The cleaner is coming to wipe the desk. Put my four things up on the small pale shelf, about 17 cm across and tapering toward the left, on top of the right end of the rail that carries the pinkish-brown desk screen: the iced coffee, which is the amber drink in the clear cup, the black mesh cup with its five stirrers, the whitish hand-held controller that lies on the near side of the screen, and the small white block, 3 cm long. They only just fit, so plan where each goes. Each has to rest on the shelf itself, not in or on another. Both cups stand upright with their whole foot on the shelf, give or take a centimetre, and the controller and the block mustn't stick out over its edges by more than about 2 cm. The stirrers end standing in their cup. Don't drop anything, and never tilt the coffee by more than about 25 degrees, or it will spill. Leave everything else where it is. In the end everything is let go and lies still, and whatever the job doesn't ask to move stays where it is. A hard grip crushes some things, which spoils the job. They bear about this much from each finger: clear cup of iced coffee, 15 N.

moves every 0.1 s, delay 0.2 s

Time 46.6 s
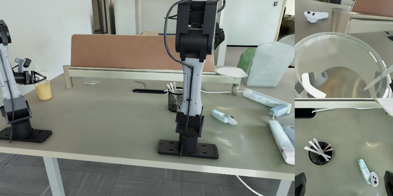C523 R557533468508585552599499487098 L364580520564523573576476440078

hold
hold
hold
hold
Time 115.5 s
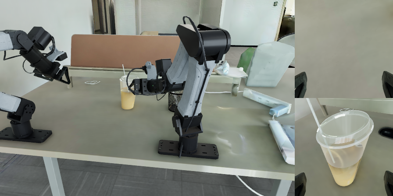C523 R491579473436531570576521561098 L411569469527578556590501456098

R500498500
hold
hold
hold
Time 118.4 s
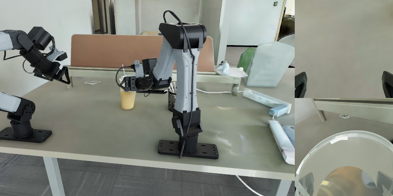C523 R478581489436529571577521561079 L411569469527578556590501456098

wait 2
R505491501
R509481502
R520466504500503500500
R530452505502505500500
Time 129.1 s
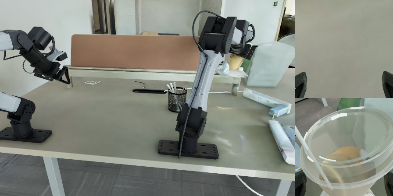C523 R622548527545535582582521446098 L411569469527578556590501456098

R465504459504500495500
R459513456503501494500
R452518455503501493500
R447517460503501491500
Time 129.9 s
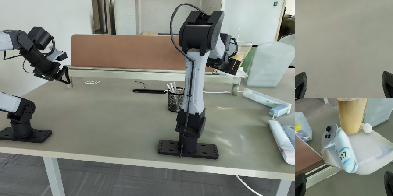C523 R589561496546534582583516447098 L411569469527578556590501456098

R441501462503506492500
R442503461502508493500
R443507459500509494500
R445513456498511494500
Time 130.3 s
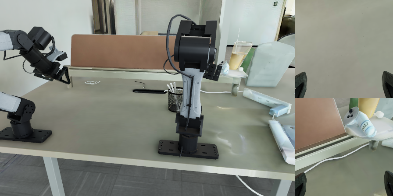C523 R564561485546526585586510451098 L411569469527578556590501456098

R448520454495512495500
R451524453494514494500
R462528457495516494500
R471530460496517493500
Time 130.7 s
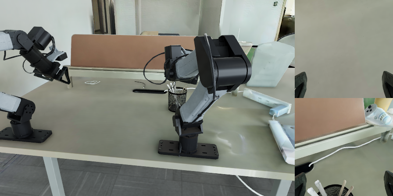C523 R538563474543524587589508454098 L411569469527578556590501456098

R483528468499517493500
R486527475501515493500
R496532483504512494500
R501536490505510495500
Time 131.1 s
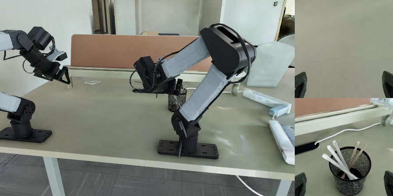C523 R524575465550529582586500448098 L411569469527578556590501456098

R510533499506508496500
R513530504505506496500
R512515505506504498500
R506503505505503498500
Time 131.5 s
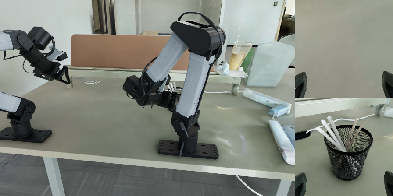C523 R525588463555527579582498443098 L411569469527578556590501456098

R502497503504501497500
R503498500502501495500
R505499498500502493500
R507500497499502493500
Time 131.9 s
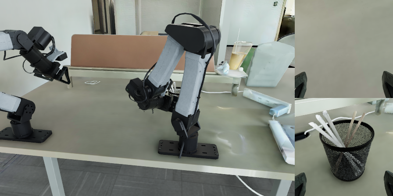C523 R525589465555526580582504442098 L411569469527578556590501456098

R506500497499502493500
R505500498499501495500
R504501498499501497500
R502501499
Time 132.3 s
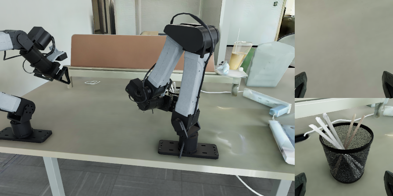C523 R526588465557523579581501441098 L411569469527578556590501456098

hold
hold
hold
hold
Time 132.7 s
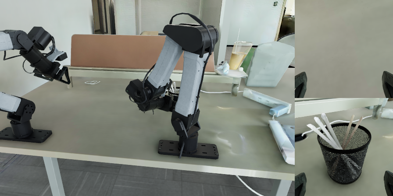C523 R526589465558522579581499441098 L411569469527578556590501456098

hold
hold
R504503507
R508507513
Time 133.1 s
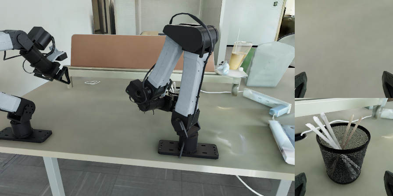C523 R526589465558522578581498441098 L411569469527578556590501456098

R514509522
R512509529500497502500
R510503536502495503500
R506498541504493504500
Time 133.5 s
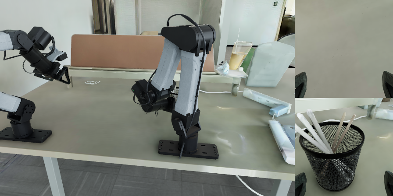C523 R534593468563523574577494436098 L411569469527578556590501456098

R502495536505491504500
R498493531505491504500
R493491522505491504495
R491492516504492503495
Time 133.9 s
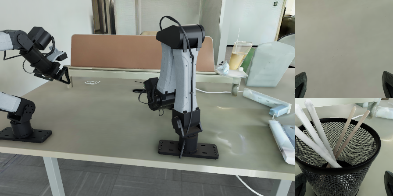C523 R540595476563524574577494436098 L411569469527578556590501456098

R489493511504493503491
R490495509503494503491
R492496508503495503491
R492496507503496503491
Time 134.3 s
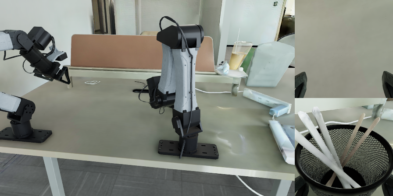C523 R539594478561523576578495438086 L411569469527578556590501456098

R494497506502497502491
R495497504502498502495
R497497503502499501495
R498497502502499501495
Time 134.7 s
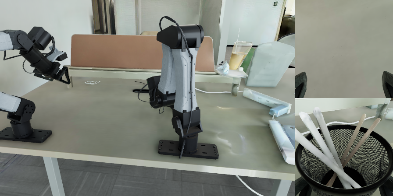C523 R538594479558523578580497440084 L411569469527578556590501456098

R499498501501500500506
hold
hold
hold
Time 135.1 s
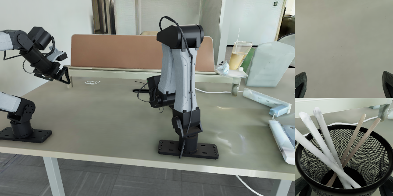C523 R537593480557523579581499441084 L411569469527578556590501456098

R504490501
R507480501
R517465504
R526454507
R537451509
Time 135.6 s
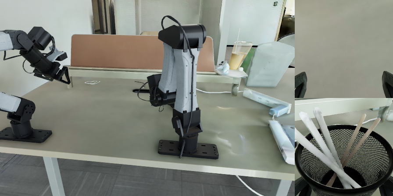C523 R539588481558522579581500441084 L411569469527578556590501456098

R541453511495497498500
R543456513493495498500
R542459515492493498500
R541460517491491499500
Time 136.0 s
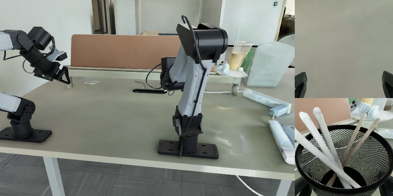C523 R555568484563518576577504436084 L411569469527578556590501456098

R541460517492490499500
R541460518493490500500
R541460519495490500500
R543463522496490501500
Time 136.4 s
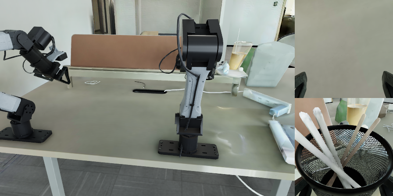C523 R574553489563520575576501435084 L411569469527578556590501456098

R545468524496491501500
R549474526496491502500
R551476527497491501500
R552485529498491501500
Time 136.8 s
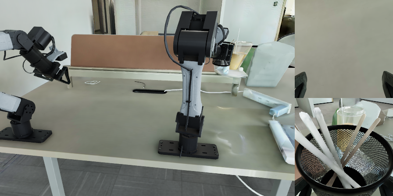C523 R593540495562522576577500437084 L411569469527578556590501456098

R552494531498492501500
R543506530499492501500
R536513528500493501500
R522514521501494500500
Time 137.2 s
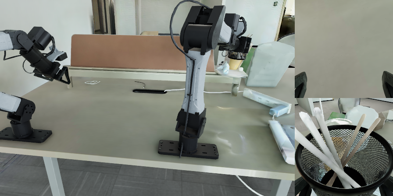C523 R613538504560524576579499438084 L411569469527578556590501456098

R515508517503495499500
R506495512504496497500
R503484508506496496500
R501479506506497496500
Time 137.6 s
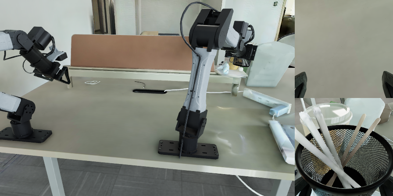C523 R620548508557530576580500440084 L411569469527578556590501456098

R501480504506498496500
R501483504505498497500
R501485503504498497500
R501487503504498498500
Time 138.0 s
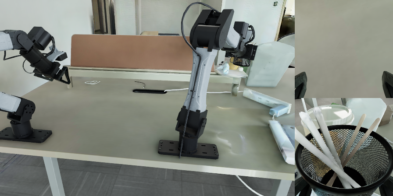C523 R620546509556528578581500441084 L411569469527578556590501456098

R501491501503499498500
R500495501
R499498501
hold
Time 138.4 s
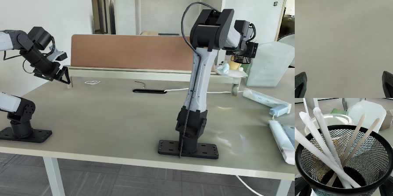C523 R620544510556524579582500442084 L411569469527578556590501456098

hold
hold
hold
R496502495
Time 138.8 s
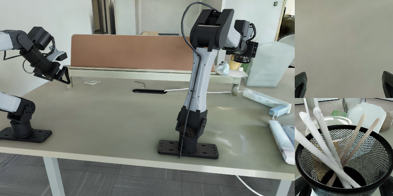C523 R620543510556523580582500442084 L411569469527578556590501456098

R493503490
R491510487
R488515484
R490517487
R493518490
R496517494
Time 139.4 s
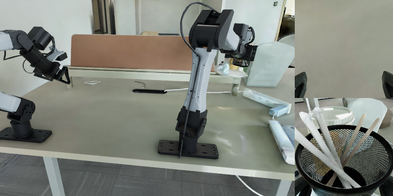C523 R618549507555525579582500443084 L411569469527578556590501456098

R497516495
R498515497
R499518497
R499519498
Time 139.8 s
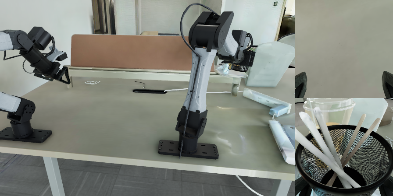C523 R617553506556523580582500443084 L411569469527578556590501456098

R500521498
R500520498497500502500
R499518497497500502500
R499516497497500502500
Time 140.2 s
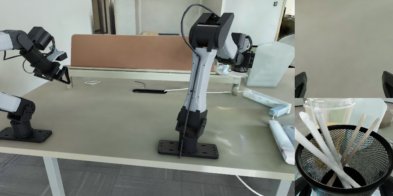C523 R617554506556521580582500443084 L411569469527578556590501456098

R499516497497500502500
R499517497497501502500
R499517497497501502500
R500515497497501502500
